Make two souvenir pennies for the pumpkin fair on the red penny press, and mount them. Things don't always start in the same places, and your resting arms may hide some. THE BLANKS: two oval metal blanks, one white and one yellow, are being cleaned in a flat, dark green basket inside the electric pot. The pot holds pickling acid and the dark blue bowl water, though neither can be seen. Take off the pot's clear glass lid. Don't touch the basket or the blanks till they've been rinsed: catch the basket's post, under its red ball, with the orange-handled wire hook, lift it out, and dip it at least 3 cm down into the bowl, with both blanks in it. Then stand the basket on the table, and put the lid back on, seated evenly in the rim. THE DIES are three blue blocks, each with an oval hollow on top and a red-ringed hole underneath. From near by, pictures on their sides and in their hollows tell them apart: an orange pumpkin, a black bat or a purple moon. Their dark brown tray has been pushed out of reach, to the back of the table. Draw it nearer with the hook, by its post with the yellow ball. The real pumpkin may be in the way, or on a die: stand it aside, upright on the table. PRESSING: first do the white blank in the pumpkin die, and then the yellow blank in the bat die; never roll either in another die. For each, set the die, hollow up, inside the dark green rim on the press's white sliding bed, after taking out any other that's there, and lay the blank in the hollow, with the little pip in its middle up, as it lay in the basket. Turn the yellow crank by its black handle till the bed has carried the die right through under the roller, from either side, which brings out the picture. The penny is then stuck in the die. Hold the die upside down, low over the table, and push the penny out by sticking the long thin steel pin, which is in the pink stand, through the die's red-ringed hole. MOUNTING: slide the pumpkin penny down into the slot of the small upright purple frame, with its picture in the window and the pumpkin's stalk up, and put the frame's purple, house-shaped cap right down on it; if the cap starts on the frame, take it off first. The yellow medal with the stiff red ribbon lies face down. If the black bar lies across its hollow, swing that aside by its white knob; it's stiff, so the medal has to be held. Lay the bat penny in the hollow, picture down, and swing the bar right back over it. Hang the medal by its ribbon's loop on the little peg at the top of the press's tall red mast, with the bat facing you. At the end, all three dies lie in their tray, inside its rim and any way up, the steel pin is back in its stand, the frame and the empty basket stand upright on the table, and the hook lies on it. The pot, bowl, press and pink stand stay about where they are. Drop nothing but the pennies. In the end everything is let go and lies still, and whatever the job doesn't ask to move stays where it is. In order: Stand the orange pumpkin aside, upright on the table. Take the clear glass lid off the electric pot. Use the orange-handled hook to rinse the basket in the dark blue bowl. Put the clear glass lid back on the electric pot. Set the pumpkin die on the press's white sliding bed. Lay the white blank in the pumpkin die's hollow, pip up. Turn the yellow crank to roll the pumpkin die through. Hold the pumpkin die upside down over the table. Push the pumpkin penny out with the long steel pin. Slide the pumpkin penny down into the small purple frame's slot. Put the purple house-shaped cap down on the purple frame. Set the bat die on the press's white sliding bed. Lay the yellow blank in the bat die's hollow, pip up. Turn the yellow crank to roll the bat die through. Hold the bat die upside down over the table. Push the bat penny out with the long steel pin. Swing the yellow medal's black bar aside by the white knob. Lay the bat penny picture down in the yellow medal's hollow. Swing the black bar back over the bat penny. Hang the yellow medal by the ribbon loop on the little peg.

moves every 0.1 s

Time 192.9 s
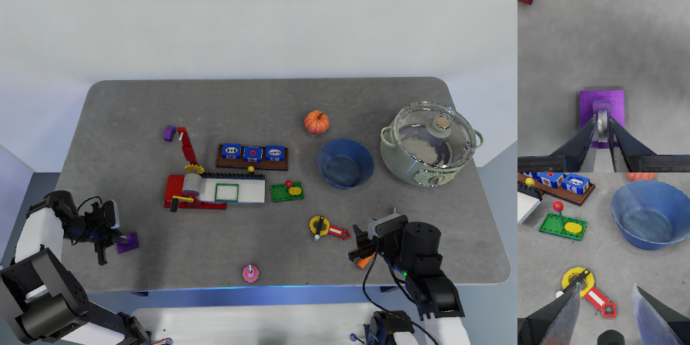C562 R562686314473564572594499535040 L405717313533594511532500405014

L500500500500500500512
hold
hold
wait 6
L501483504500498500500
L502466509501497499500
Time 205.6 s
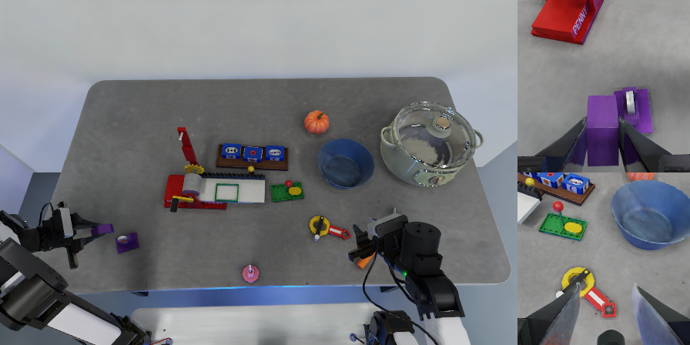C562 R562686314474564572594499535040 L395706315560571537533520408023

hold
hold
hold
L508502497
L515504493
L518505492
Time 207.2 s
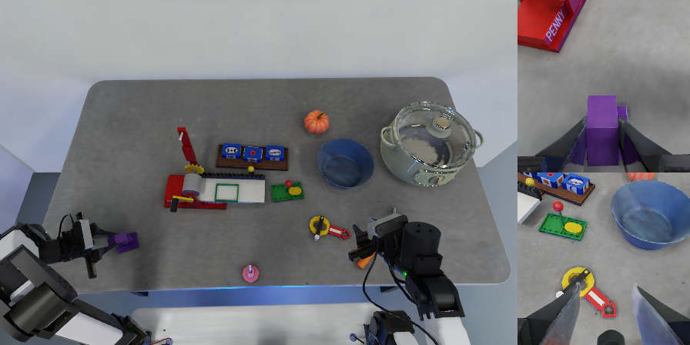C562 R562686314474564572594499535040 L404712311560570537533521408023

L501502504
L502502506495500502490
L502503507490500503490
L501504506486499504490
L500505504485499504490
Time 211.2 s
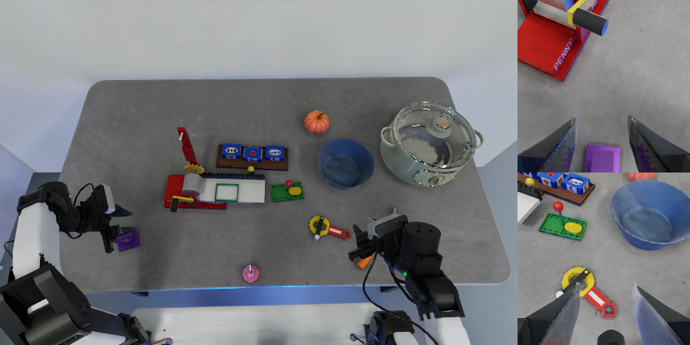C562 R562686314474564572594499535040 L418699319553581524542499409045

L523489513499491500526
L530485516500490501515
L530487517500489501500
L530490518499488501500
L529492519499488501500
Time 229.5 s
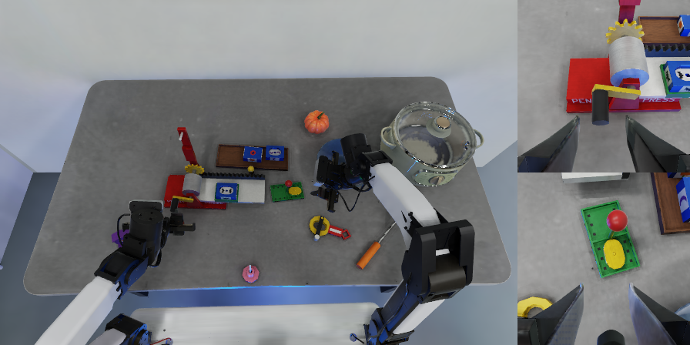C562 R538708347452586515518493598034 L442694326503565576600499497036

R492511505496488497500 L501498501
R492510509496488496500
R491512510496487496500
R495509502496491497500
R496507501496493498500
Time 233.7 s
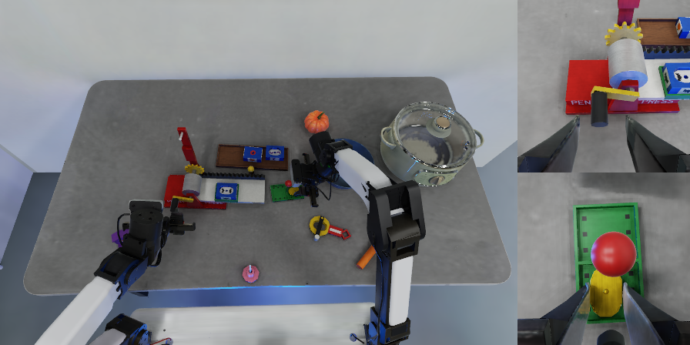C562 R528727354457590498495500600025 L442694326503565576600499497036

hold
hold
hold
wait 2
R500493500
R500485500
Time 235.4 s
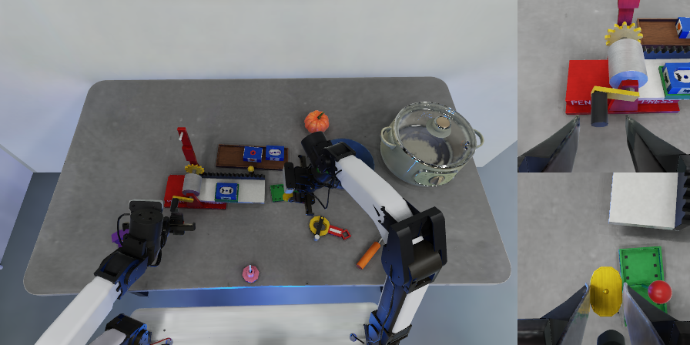C562 R521708341459591500498499600025 L442694326503565576600499497036

R467494507499503501490
R462494506
R462495506
R463495506500502501490
R464495506
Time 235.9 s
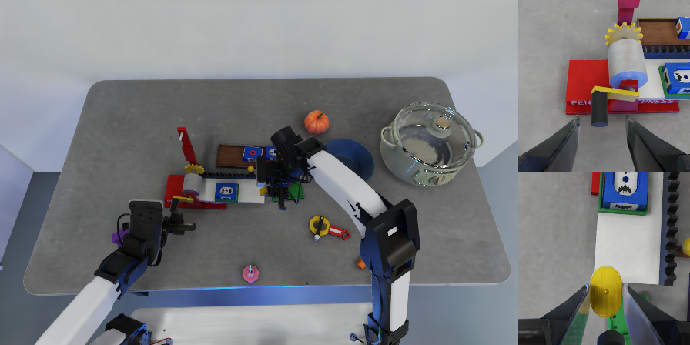C562 R503706345459591501500498600025 L442694326503565576600499497036

R463496506499502501490
R462497506499502501490
R464498505
R467498505499502501490
R472500505
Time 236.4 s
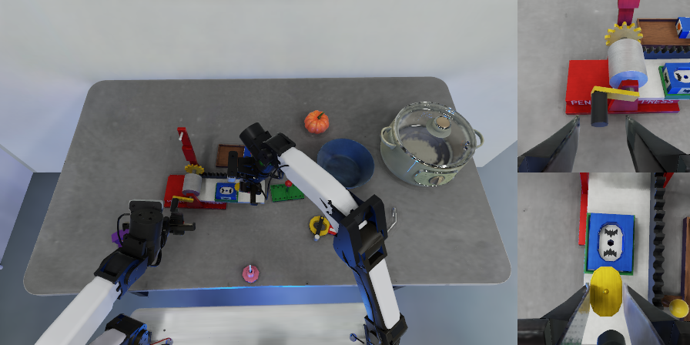C562 R486706348458591503502498600025 L442694326503565576600499497036

R477501503
R481500502
R484499502499501501490
R489499501
R493502500
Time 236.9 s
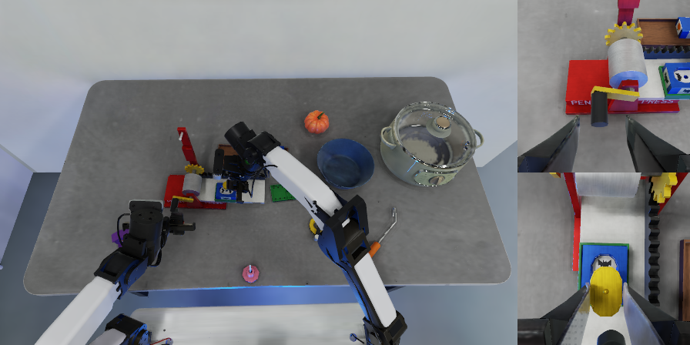C562 R479707349458591503504499600025 L442694326503565576600499497036

R495504501
R495505501
R494505502
R493504502
R494503502
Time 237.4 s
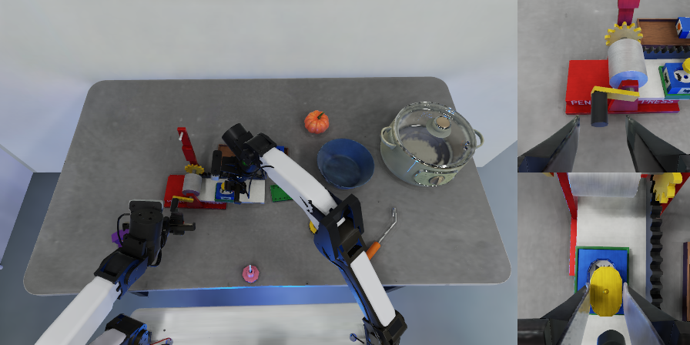C562 R477710350459591502504499600025 L442694326503565576600499497036

R496501501
R497499501
R498498500
R498498500
R498498500
R498498500
R498499500
R498499500
R498499499
hold
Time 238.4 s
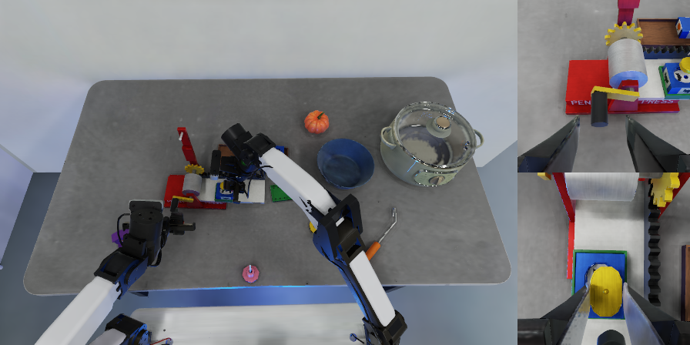C562 R476710351458591503504499600025 L442694326503565576600499497036

hold
hold
hold
R500502498
R499503498
R498502498500501500490
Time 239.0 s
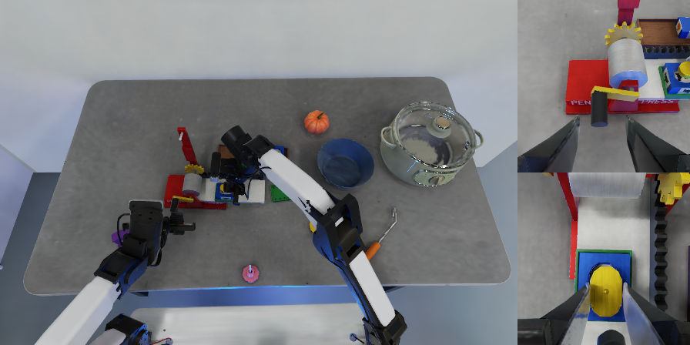C562 R476712350458591502504500600025 L442694326503565576600499497036

R498500499
R499501499
R500501501
R500501502
R500501502
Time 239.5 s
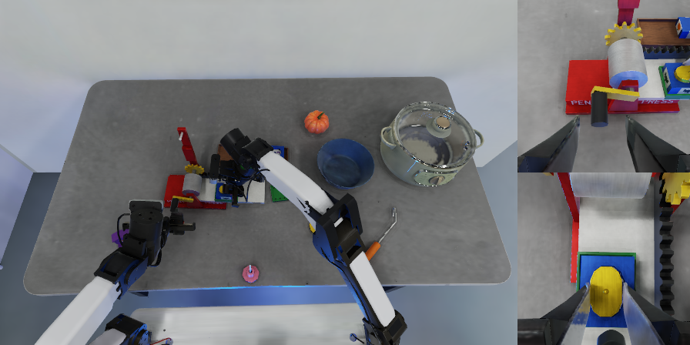C562 R475713349458591502504500600025 L442694326503565576600499497036

hold
hold
R501500500501501500514
R501499500501501500513
R501499500500500499511
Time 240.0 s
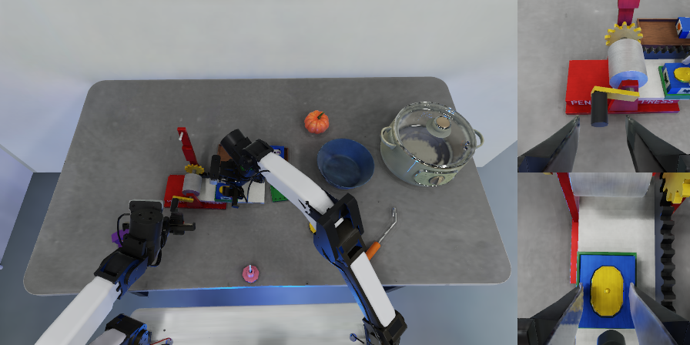C562 R475714349457590502505500600036 L442694326503565576600499497036

R501498501
hold
R502504500
R501503500
R501487500
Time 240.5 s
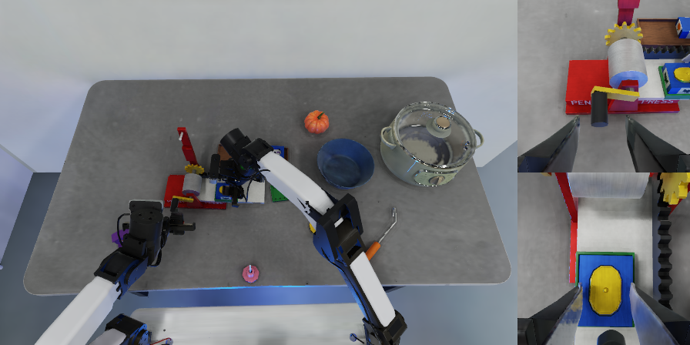C562 R476713349458591502505500600036 L442694326503565576600499497036

R501471500
R501475499
R501491497
R501501497
hold
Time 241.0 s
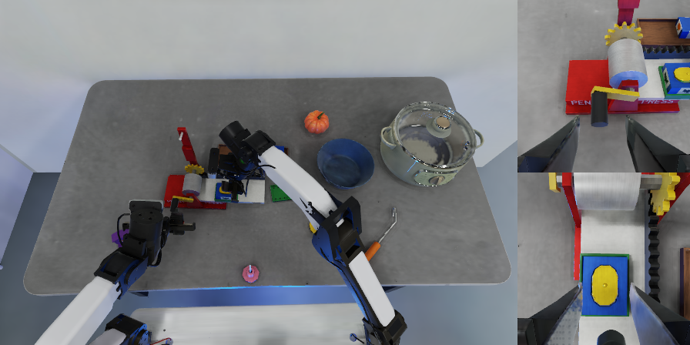C562 R476706349458591502505500600036 L442694326503565576600499497036

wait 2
R495490505501500509500
R490480510502500517500
R486470515503500523500
R485466516503499524500
R485467515502499524500
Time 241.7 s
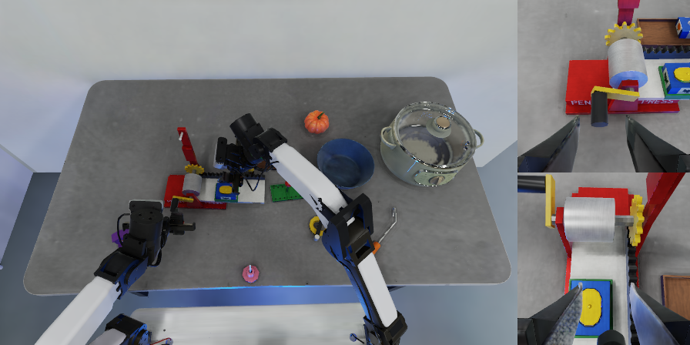C562 R472699354437577503505500600036 L442694326503565576600499497036

R484468513502499524500
R485466514502499525500
R486465514502499525500
R487465514502499524500
R487464513503499524500
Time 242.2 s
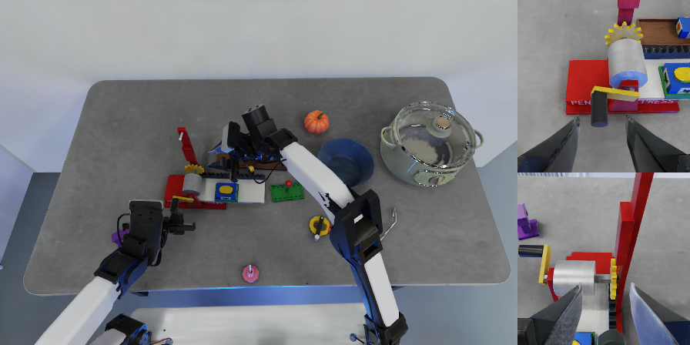C562 R465687360414551503504500600036 L442694326503565576600499497036

R487464513503499524500
R487463513503499525500
R488464514502500524500
R489466514502499524500
R494479509501499515500
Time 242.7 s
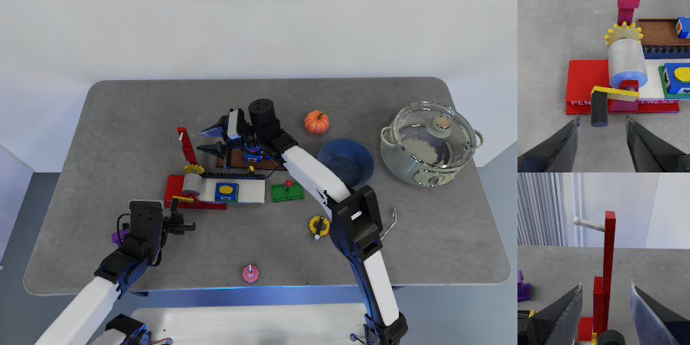C562 R459673366402517504504499600036 L442694326503565576600499497036

R498490503500500507500
R500495500
R501497500
R501496500
R501496500
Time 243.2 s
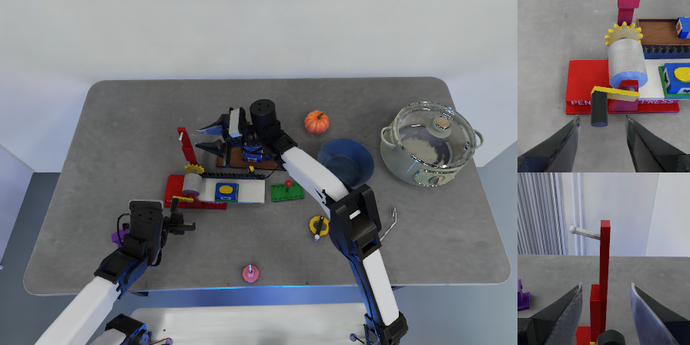C562 R459672367401514504504500600036 L442694326503565576600499497036

R501496500
R500497500
hold
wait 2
R490500500 L500510506
R480501500 L499518511
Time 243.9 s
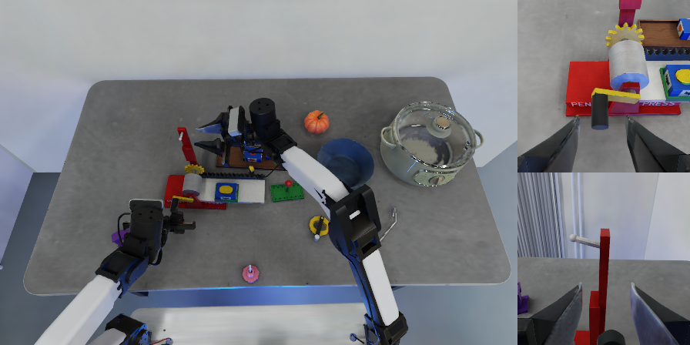C562 R457670367401513504504498600036 L442696327503565576600499497036

R481504500 L500516509
R485510501 L501511508
R488508504 L501511509
R488507503 L501513508
R489507501 L501509506
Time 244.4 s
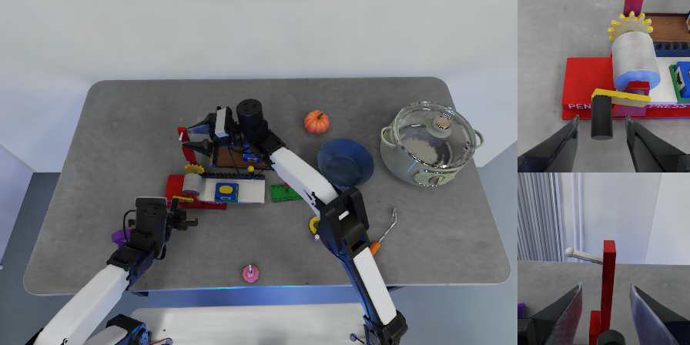C562 R450671366401513504504498600036 L441702331503565576600499497036

R494506502499501499495 L501507506
R498505502499501499495 L500507506
R499505502499501499492 L501507505
R499505501499501499492 L501506505
R499505502499501499492 L501507505
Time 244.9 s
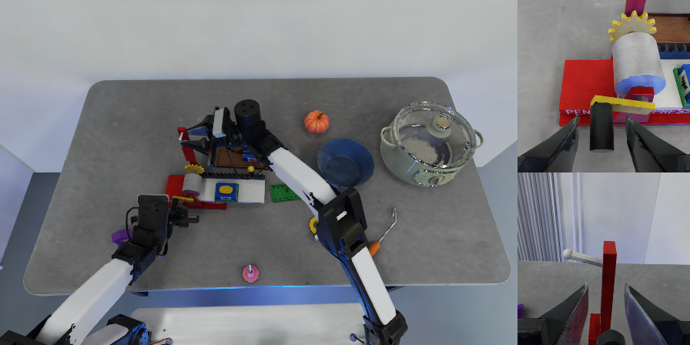C562 R450671366401513504504499600026 L442704334503565576600499497036

R499505501499501500492 L501506504
R499504501499500500492 L501503502500501501495
R500503500500500500492 L500502500500501501495
R500501500500500500492 L500502500500501501492
R500500500500500500493 L500502500500501501492
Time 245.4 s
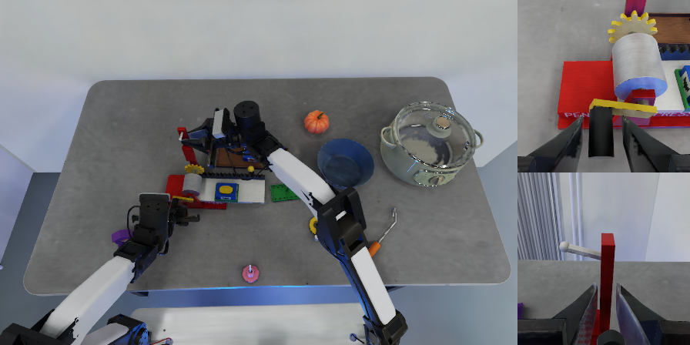C562 R450673367401514505505500600013 L442705335503565576600499497028

R500499500500500500494 L500502499500501500492
R500499500500500500495 L500502499500500500492
R500499500500500500495 L500501499500500500492
R500499501500500500495 L500500500500500500492
R500499500500500500495 L500500500500500500492
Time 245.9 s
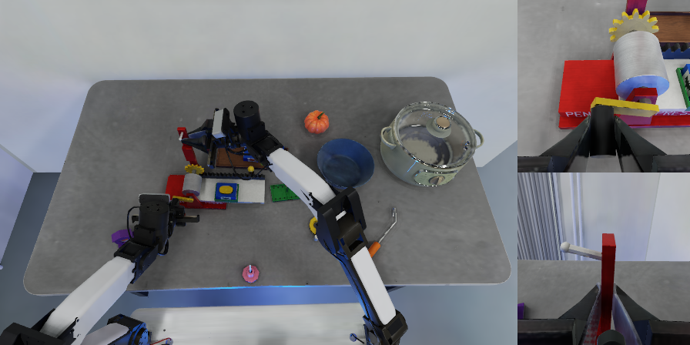C562 R449673366401514504504500600008 L441705335503565576600499497018

R500499501501500500495 L501500499500501500492
R500499501501500500506 L501500500500501500495
L500500500500500500506
hold
hold
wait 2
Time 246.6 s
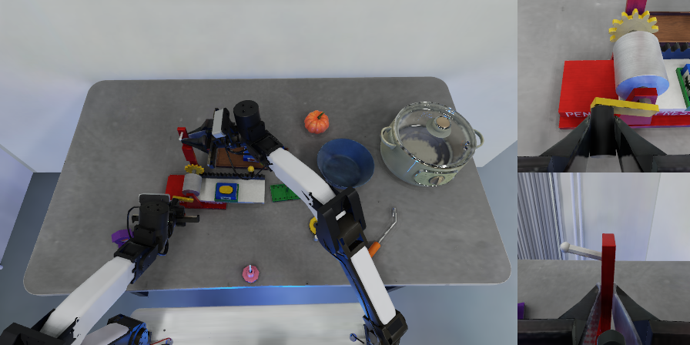C562 R449673367401514504504500600008 L441705335503565576600500497018

L504495499
L508489499
L514486498
L517486498
L521490498
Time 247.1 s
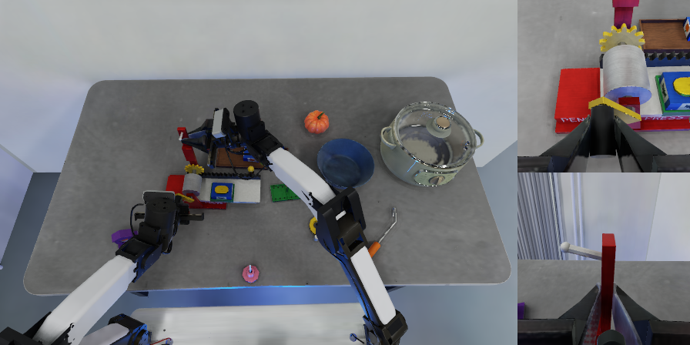C562 R449673366401514504504500600008 L445700335501564577600502497018

L523494498
L524499498
L524503498498501497500
L522508498
L519512498
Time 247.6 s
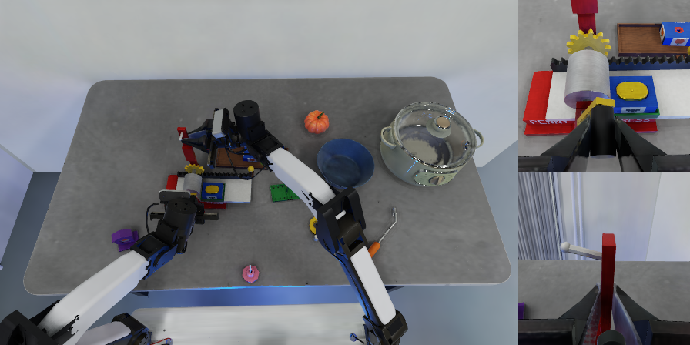C562 R449673367401514504504500600008 L456700335503564577600499496018

L515515499
L512517499
L508516499
L505516499
L503515499
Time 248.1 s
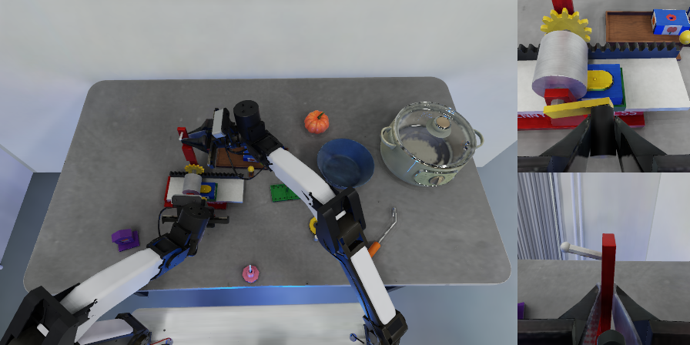C562 R449673367401514504504500600008 L461707335504565576600499496018

L501515499
L499515500
L498515500
L496515500
L495515500
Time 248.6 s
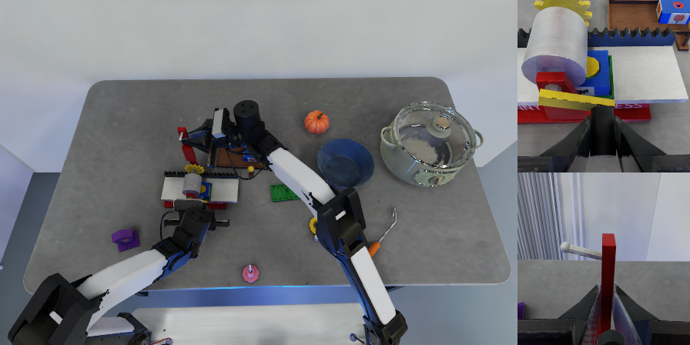C562 R449673367401514504504500600008 L460713335503565576600499497018

L493514500
L492512500
L491511500
L489511500
L487510500
